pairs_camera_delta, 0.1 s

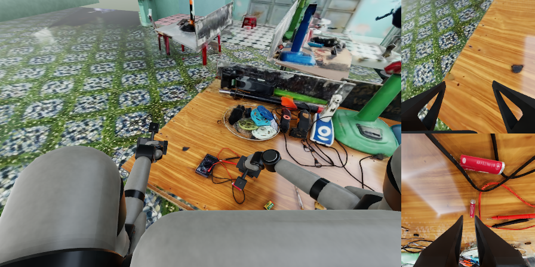R 230 192 793, 14 53 84, -82 -41 39, 22. L -233 54 807, -15 -7 99, 98 14 16, 89. Base. Camera 739, 0 -70 -72

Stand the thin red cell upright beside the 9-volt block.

R: position x=+2 y=+8 z=+9 rotation rx=-0.1 ry=+0.1 rz=-0.1 grip=+2 | L: position x=+0 y=+0 z=+0 rotation rx=+0.0 ry=+0.1 rz=+0.0
